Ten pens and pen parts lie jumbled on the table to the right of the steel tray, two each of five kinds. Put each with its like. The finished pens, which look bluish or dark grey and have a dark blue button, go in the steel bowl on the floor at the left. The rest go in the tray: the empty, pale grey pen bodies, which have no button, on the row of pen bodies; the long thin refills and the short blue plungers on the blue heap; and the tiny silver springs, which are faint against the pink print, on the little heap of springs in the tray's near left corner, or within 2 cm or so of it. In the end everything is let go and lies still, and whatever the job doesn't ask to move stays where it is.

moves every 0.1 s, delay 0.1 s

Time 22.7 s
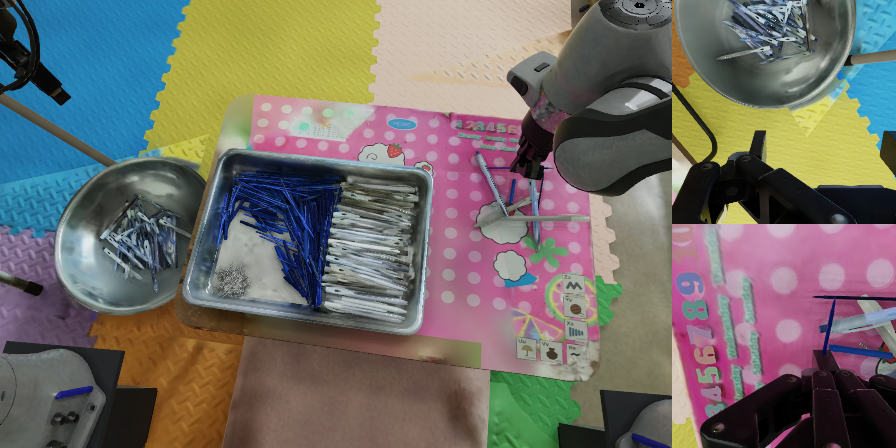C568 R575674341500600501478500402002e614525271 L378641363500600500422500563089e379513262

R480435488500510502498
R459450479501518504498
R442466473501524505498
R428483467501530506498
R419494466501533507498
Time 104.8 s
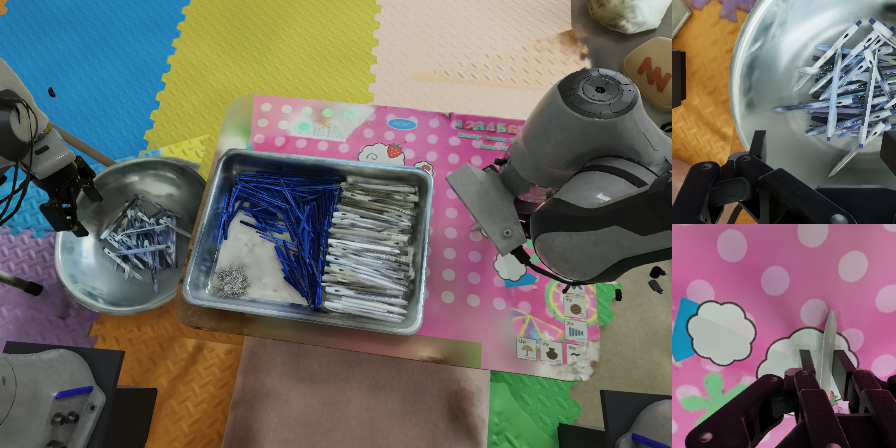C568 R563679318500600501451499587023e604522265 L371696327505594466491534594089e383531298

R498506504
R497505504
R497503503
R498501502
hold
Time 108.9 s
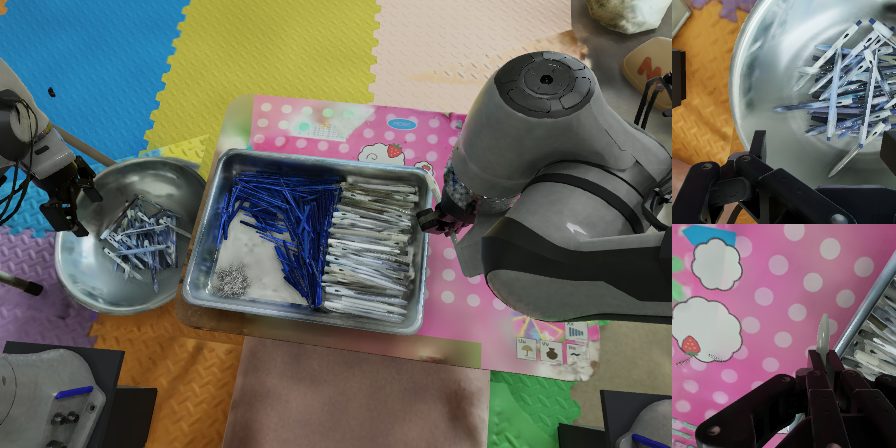C568 R538658306500600503406501466009e603515245 L371696327505594466491534594089e383531298

R463502488497455499491
R463502488497455499491
R462502488497455499491
R462503488497455499491
R462507488498455499491
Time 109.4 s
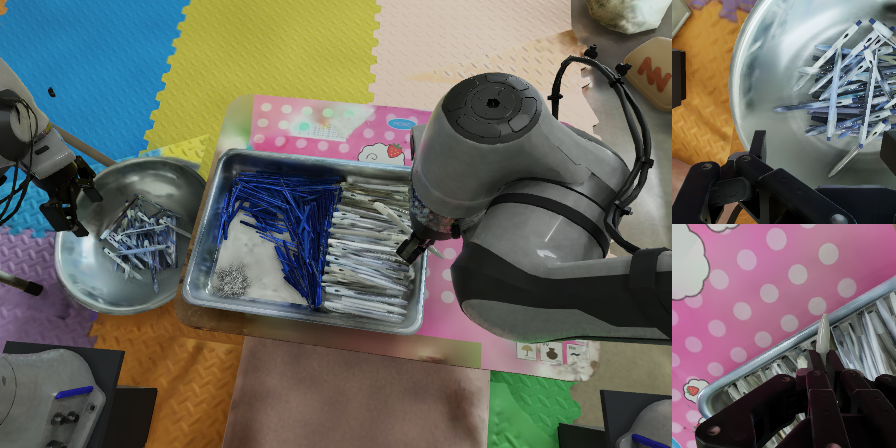C568 R527658300500600502438502422009e600517248 L371696327505594466491534594089e383531298

R462511488498455499491
R465523489497462499491
R466533490497470500491
R473538494497481500491
R477541498497489501491
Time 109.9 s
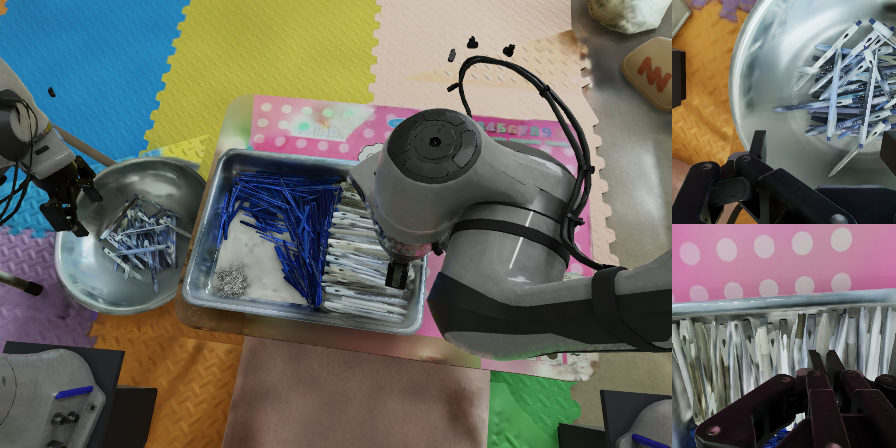C568 R518663295501600503479503402009e596520255 L371696327505594466491534594089e383531298

R483535502497494502491
R485528504498497502491
R486518505
R487510505
R487505504
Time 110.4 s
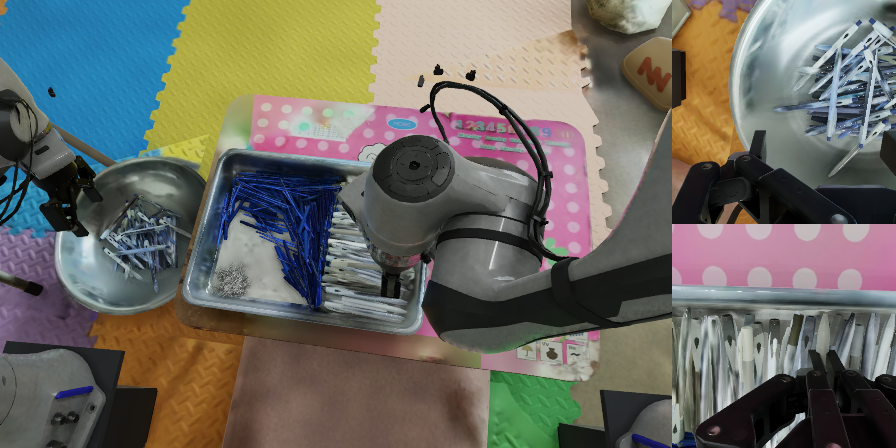C568 R517674294501600500487500401009e592525264 L371696327505594466491534594089e383531298

R488503504
R489502504
R490503504
R491503503
R494503502
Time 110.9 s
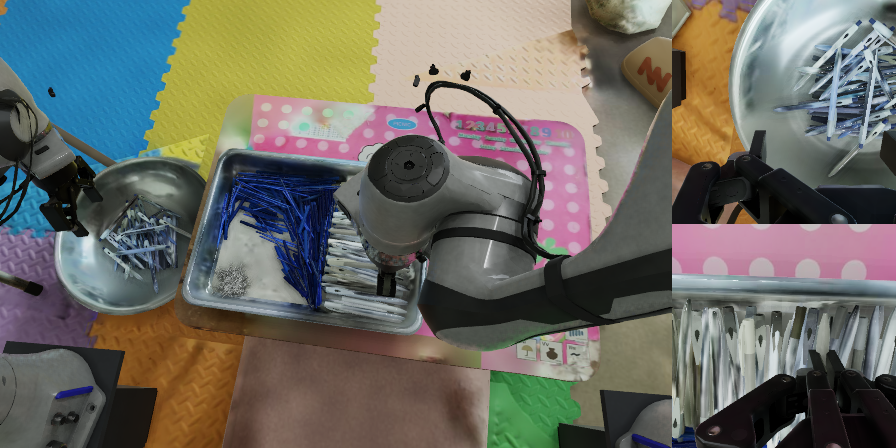C568 R515674295500600500487500401009e591526265 L371696327505594466491534594089e383531298

R497502501
R499501500
hold
hold
hold
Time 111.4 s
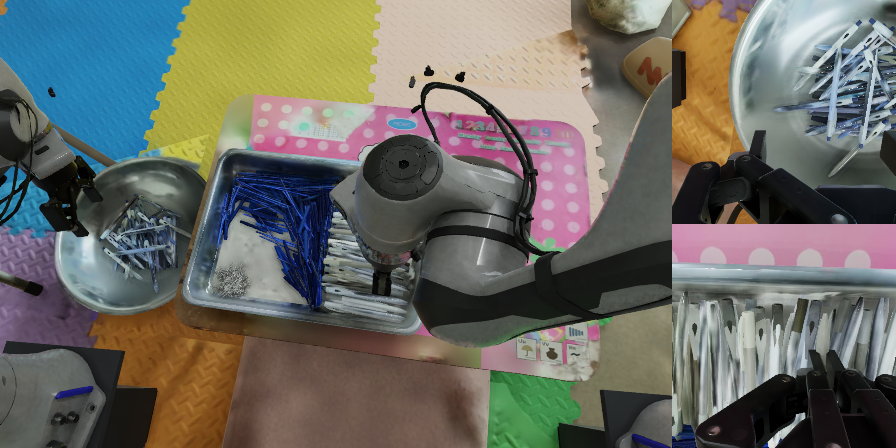C568 R513675295500600500487500401009e590527266 L371696327505594466491534594089e383531298

hold
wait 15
R501500499500500500514
R500500500500500500512
R500500500500500500511
R500499500500500500509
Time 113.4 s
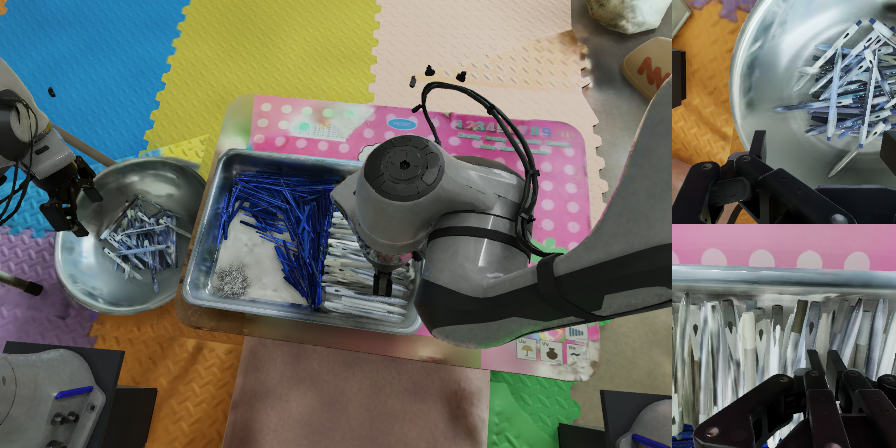C568 R514674295500600500487500401016e590527266 L371696327505594466491534594089e383531298

R500491500
R500482500
R505466502
R512452504
R530453514499493498500
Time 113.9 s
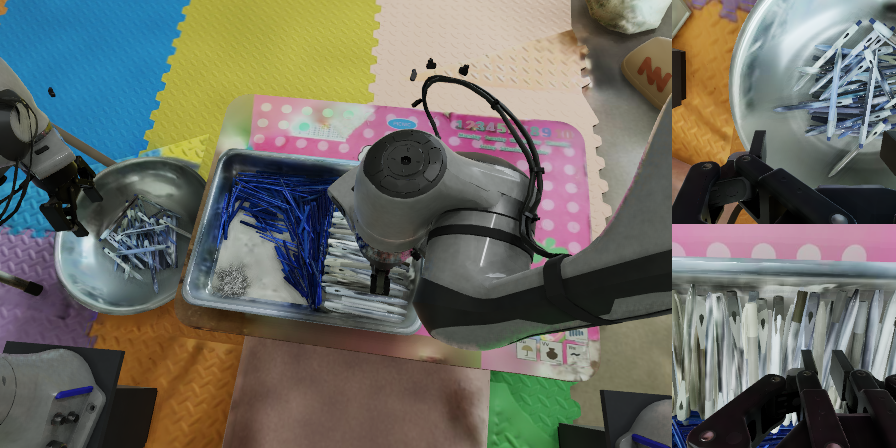C568 R512670296498600501486501401020e592525263 L371696327505594466491534594089e383531298

R546459522499486498500
R566476531499477498500
R579490537498471498500
R585499540498468499500
R585502541498466500500
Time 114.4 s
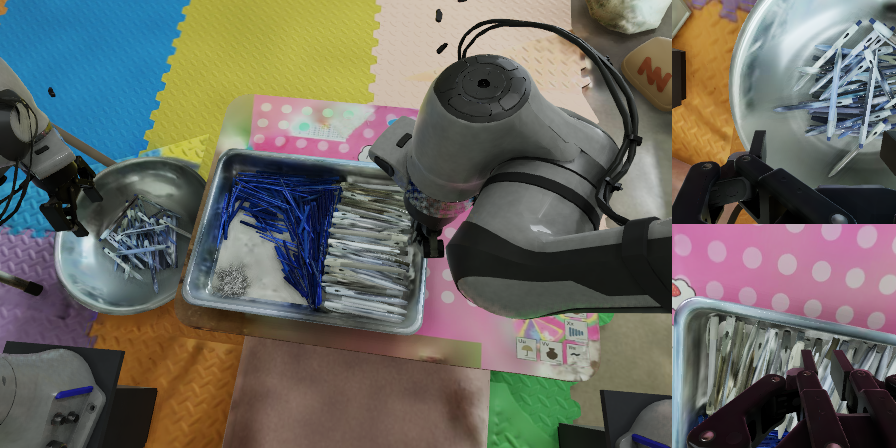C568 R531658307500600502508502400020e601517252 L371696327505594466491534594089e383531298

R580503542498465501500
R577504543499465502500
R568511540499468502500
R560517537499470503500
R544529529499475503500
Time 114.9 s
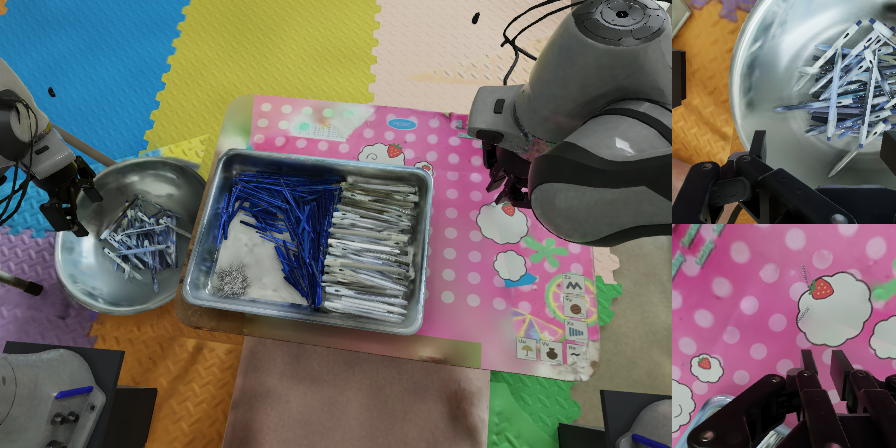C568 R562660323502600501546500411020e608516251 L371696327505594466491534594089e383531298

R531539523499480502500
R515545515499486502500
R504547509498491503500
R497540507498495503500
R494532507498497503500
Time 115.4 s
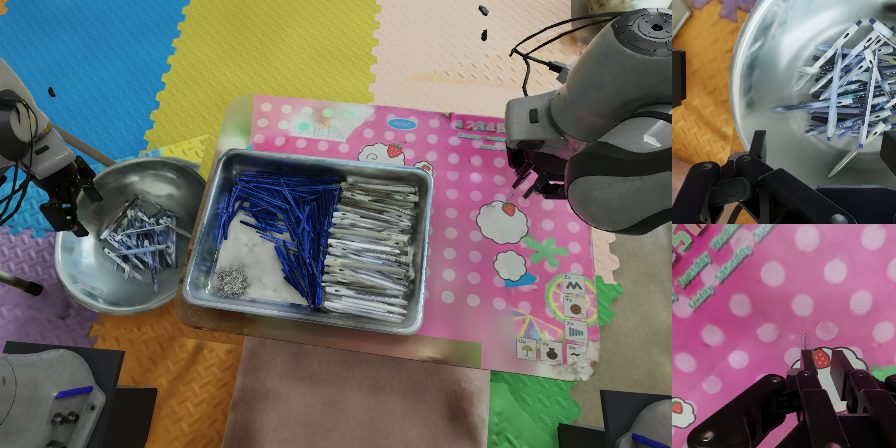C568 R575671328502600501562500422020e612519261 L371696327505594466491534594089e383531298

R492521509
R493513510
R494508510
R495506509
R496506509
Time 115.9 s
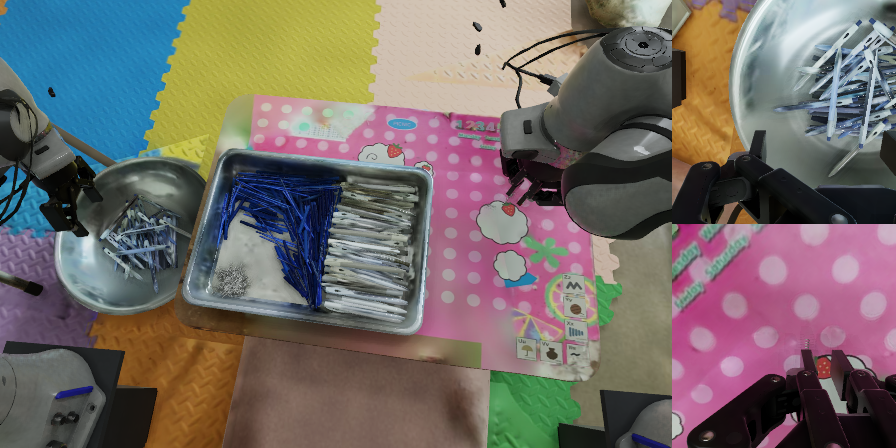C568 R574676328501600500564500423020e613522267 L371696327505594466491534594089e383531298

R496506508
R496506507
R497506505
R498504503
R499502501
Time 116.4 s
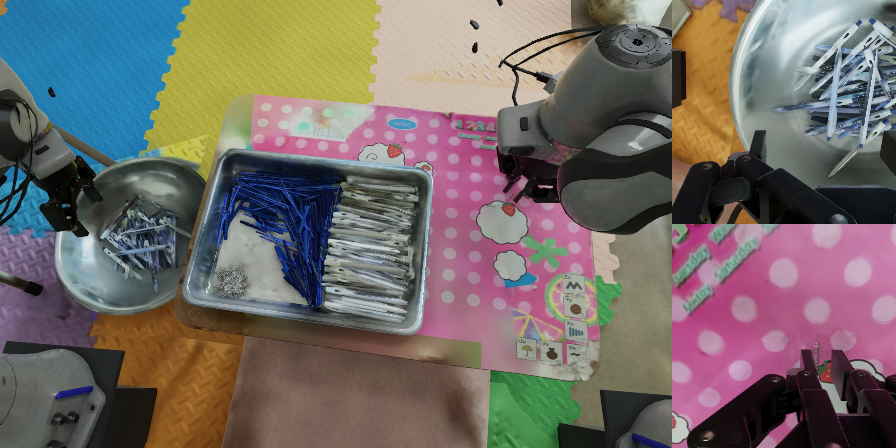C568 R573678330500600500564500423020e613523269 L371696327505594466491534594089e383531298

hold
R500498499
R501497499
R501497499
R501497499
R501497499
R501497499
R501497499
R501498499
R501498498
R501499498
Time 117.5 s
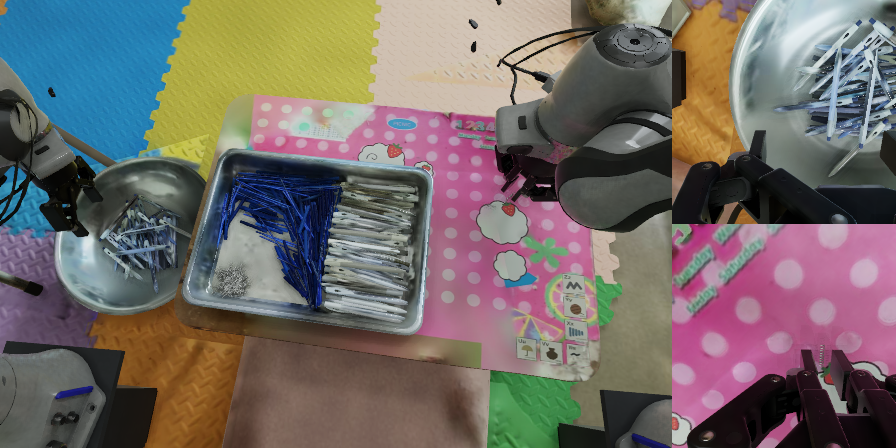C568 R573678331499600500564500423020e613524270 L371696327505594466491534594089e383531298

R501500497
R501500497
R501500497
R501500498
hold
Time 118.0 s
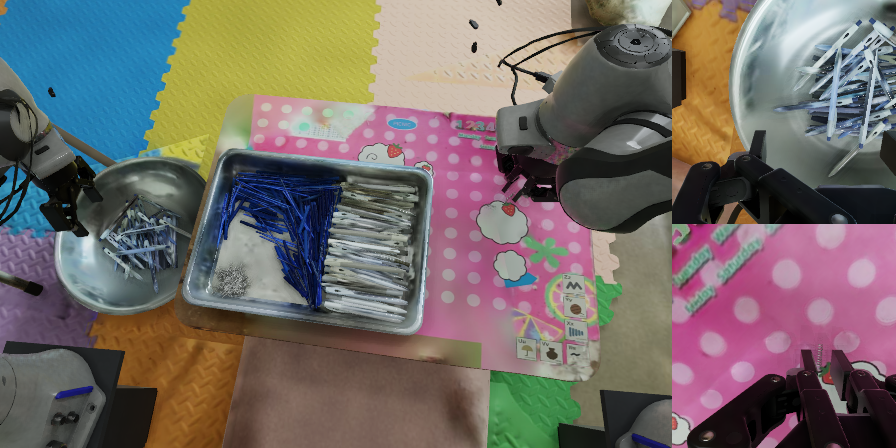C568 R573678330500600500564500423020e613524270 L371696327505594466491534594089e383531298

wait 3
R499503500
R499506501
R499506501
R499509501
R499511501
R499512502
R499513502
R498512503
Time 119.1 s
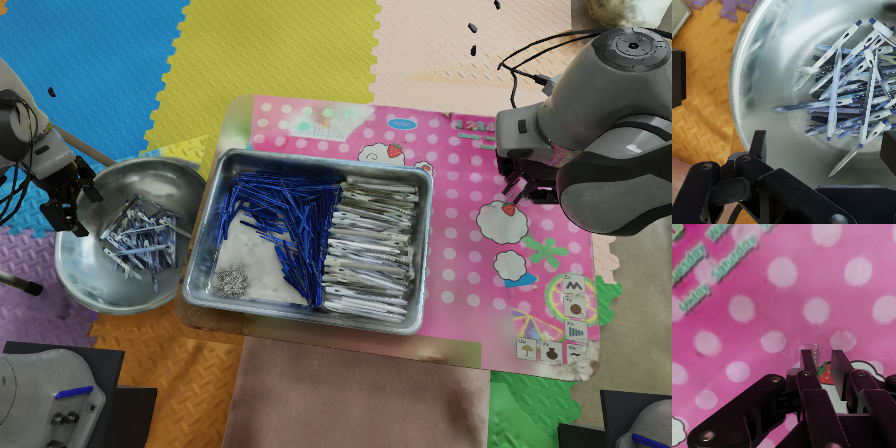C568 R574678330501600500564499423020e613524270 L371696327505594466491534594089e383531298

R498510504
R498509504
R498508505
R498508505
R498507504
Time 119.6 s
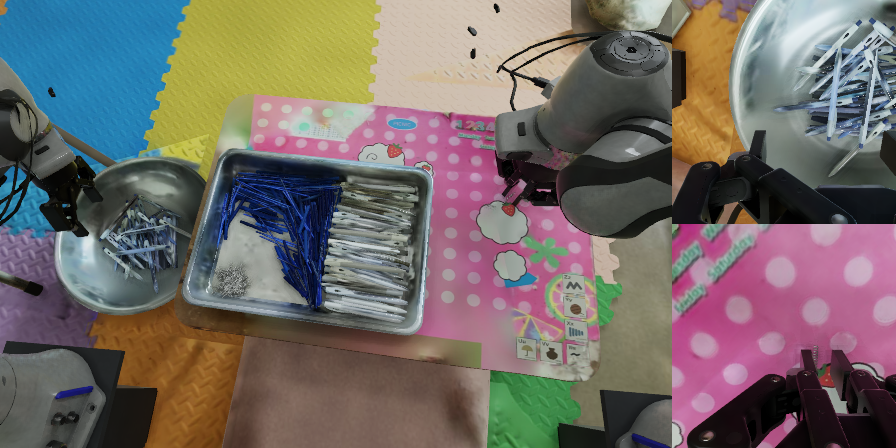C568 R574680329500600500564500423020e613524271 L371696327505594466491534594089e383531298

R498505504
R498503504
R498501504
hold
hold
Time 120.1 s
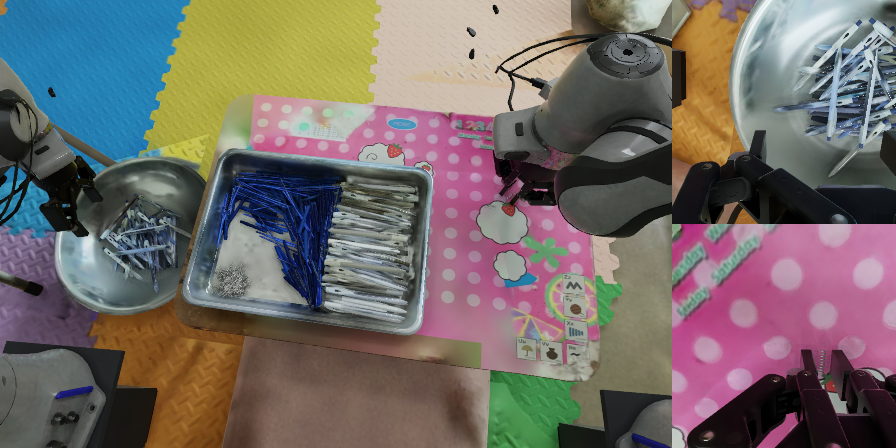C568 R573681331500600500564500423020e612526273 L371696327505594466491534594089e383531298

hold
R501500498
R501500498
R501500498
R501500498
R501500498
R501500498
R501500498
R501500498
R501500498
R501500498
R501500498
R501500498
R501500498
R501499498
R501499498
R501499498
R501499498500501499480
R501499498500501499480
R501500498500501499484
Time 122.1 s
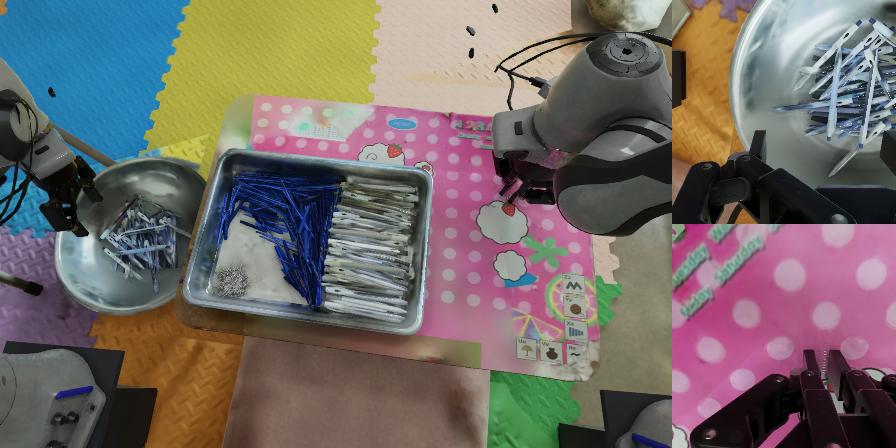C568 R573681331499600500563501423011e612526273 L371696327505594466491534594089e383531298

R502500499500500499494
R502499499
R502499499
R502499499
R502499499
R502499499
R502499499
R502499499
R502499499
R502499499
R502499499
R502499499
R502499499
R502499499
R502499499
R502499499
R502491499
R502482499
R500463498
R497445499
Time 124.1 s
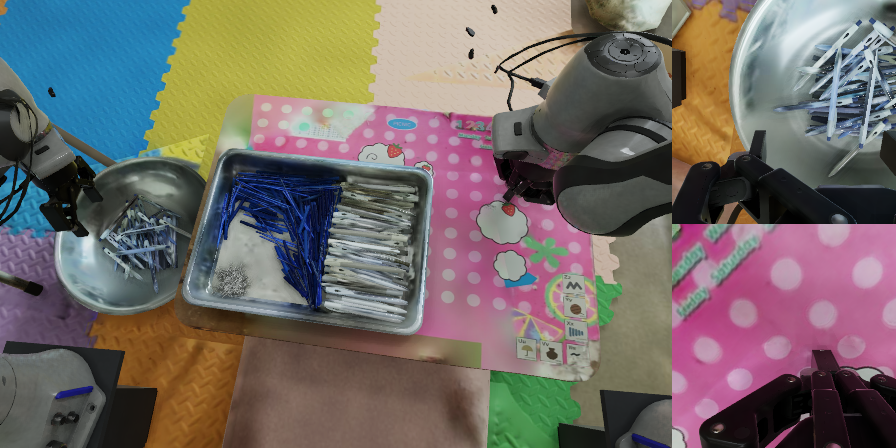C568 R573681330500600499563499422003e612525271 L371696327505594466491534594089e383531298

R485434496
R476431491
R456446482
R440462475
R427478470
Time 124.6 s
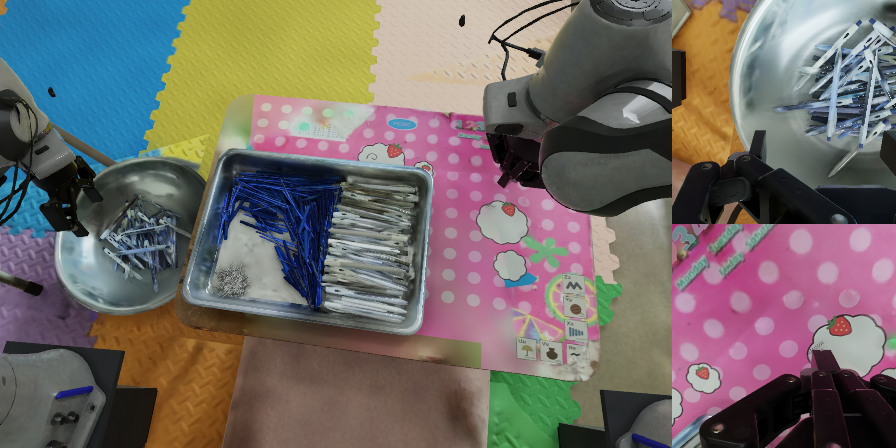C568 R563663328501600500563499422003e610518258 L371696327505594466491534594089e383531298

R417488469
R412492473
R409494477
R408497480
R406498480
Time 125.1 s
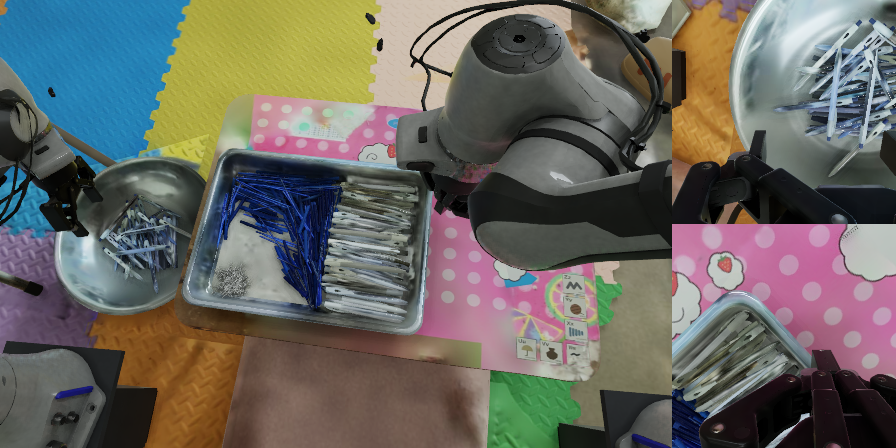C568 R534659315502600501564500423003e602519256 L371696327505594466491534594089e383531298

R405499481
R404499481
R404500481
R404500482
R404501483
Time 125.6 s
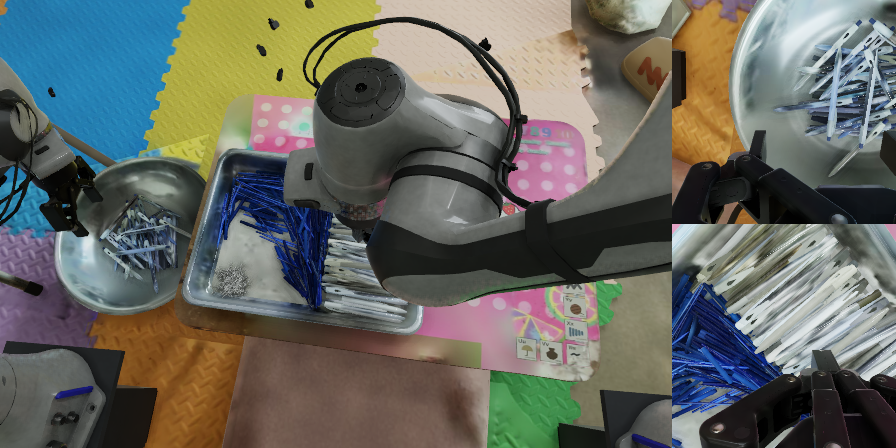C568 R502658303501600501564500423003e591526264 L371696327505594466491534594089e383531298

R403501483
R405501484
R407501484
R415507487
R422514490
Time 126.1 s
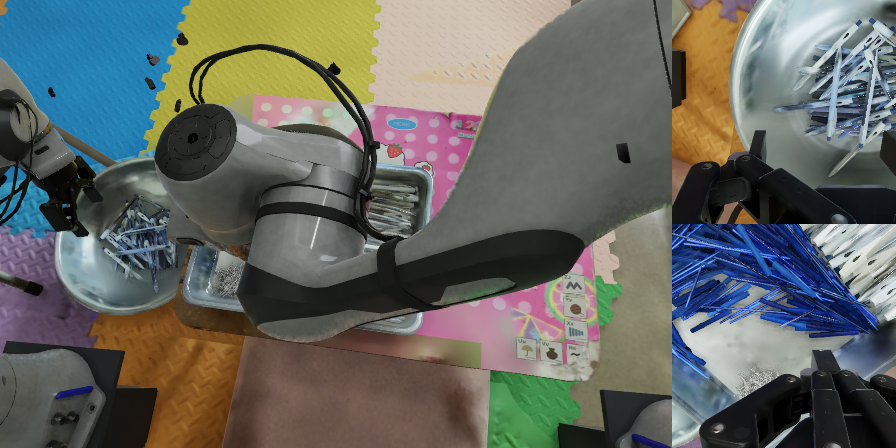C568 R470659292501600501564500423003e574539269 L371696327505594466491534594089e383531298

R439526496
R453536501
R469539505
R480536508
R485525509
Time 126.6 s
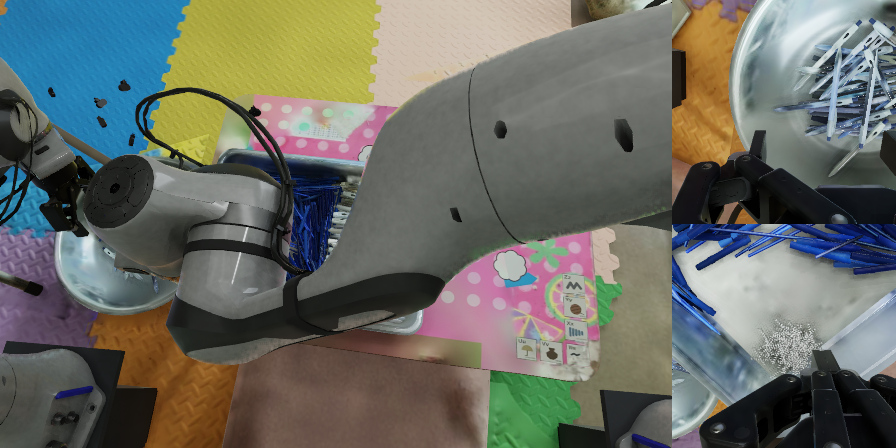C568 R454670288502600500564499423003e560554269 L371696327505594466491534594089e383531298

R487515508
R486505507501501504497
R486498506501501504497
R487495506501500504497
R488494506501500503497
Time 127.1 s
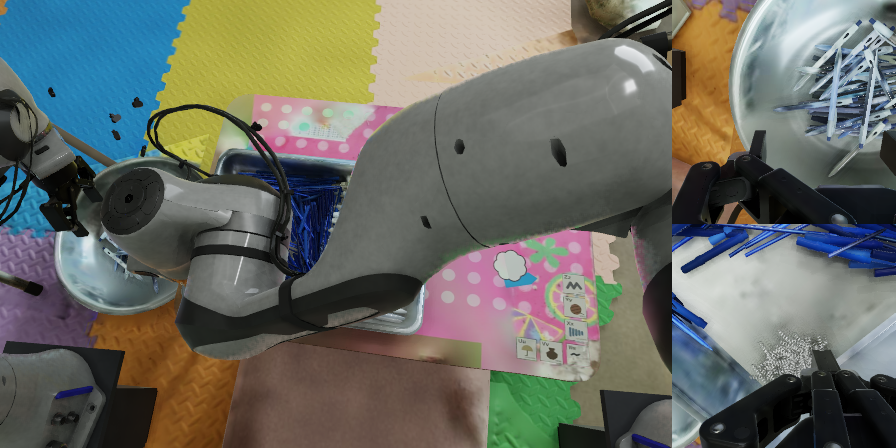C568 R454677288503600499563497423003e558559271 L371696327505594466491534594089e383531298

R489494505501500503497
R489495505501500503497
R491496504
R494498503
R497500501
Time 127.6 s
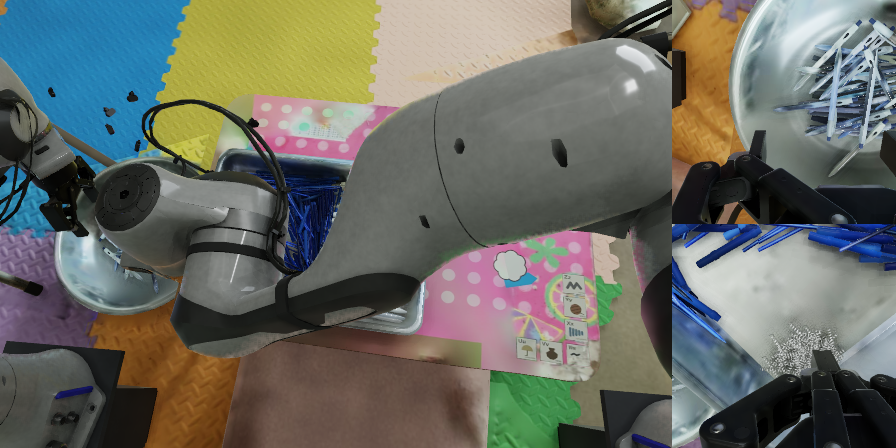C568 R451676290501600500563499422003e557560270 L371696327505594466491534594089e383531298

hold
hold
hold
hold
hold
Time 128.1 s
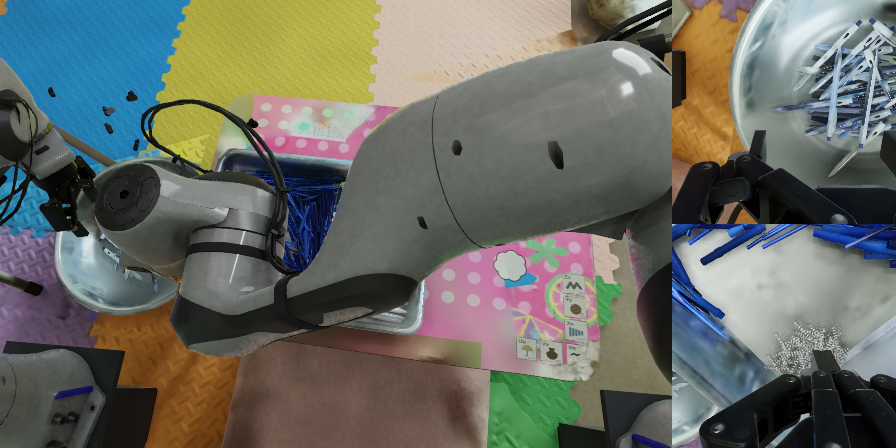C568 R451676290500600500563500422003e557560270 L371696327505594466491534594089e383531298

hold
R500499500500500500518
R500499500500500500518
R500499500500500500515
R500499500500500500506
R500491500
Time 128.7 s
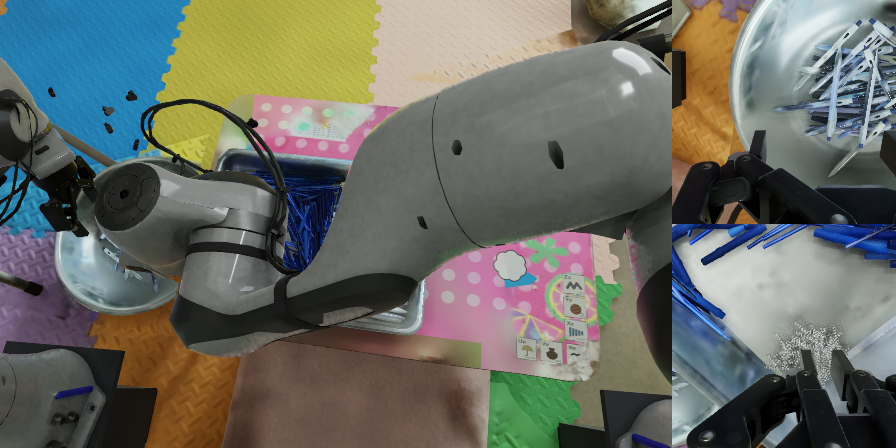C568 R451676290500600500563500422021e557560270 L371696327505594466491534594089e383531298

R501482499
R504465500
R509450500
R526446502499502499500
R544449504498504498500
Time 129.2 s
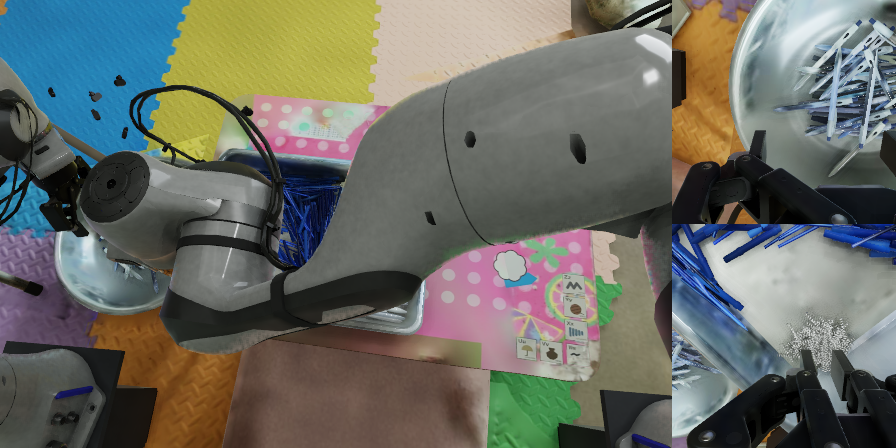C568 R448669292498600502563503422021e559556270 L371696327505594466491534594089e383531298

R570466509497510497500
R590481513497515497500
R602492515497519497500
R608497514498521498500
R609498512498523499500
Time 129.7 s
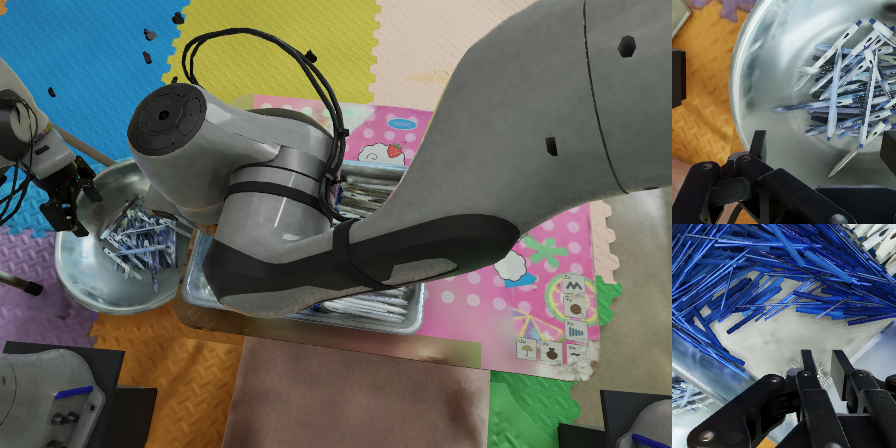C568 R468659301499600501552501414021e572542270 L371696327505594466491534594089e383531298

R609497511499524499500
R608496510500524499500
R606495511500524499500
R605495511501524499500
R603495512501524499500
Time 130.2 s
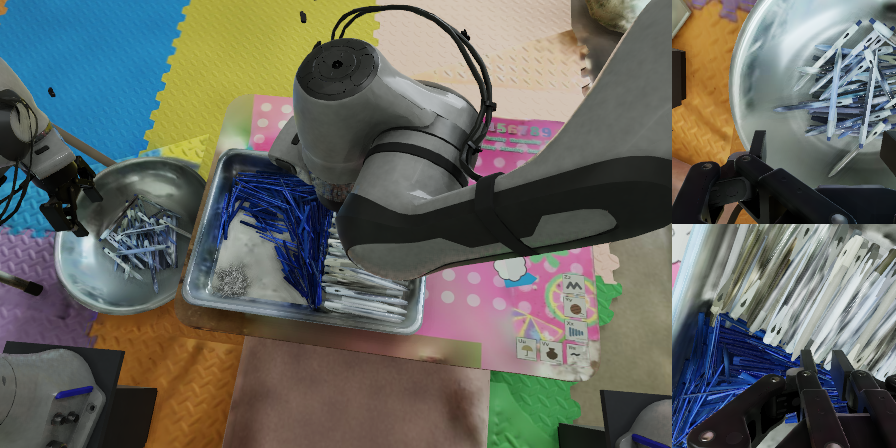C568 R502660311500600499527499404021e589528266 L371696327505594466491534594089e383531298

R602496512501524500500
R601496512501524500500
R598498512501522500500
R595500512500521500500
R585507509500518500500
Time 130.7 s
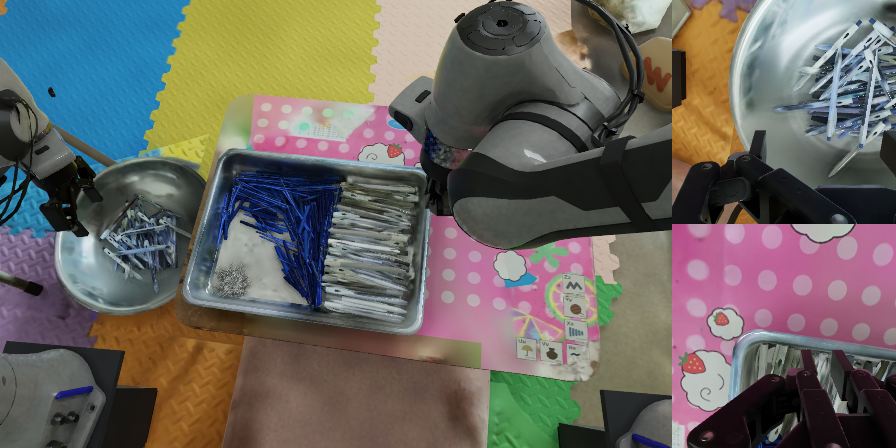C568 R537661321500600500498500400021e601520259 L371696327505594466491534594089e383531298

R575515507500516500500
R557526502500511500500
R542535498500507500500
R525538495499503500500
R513539493
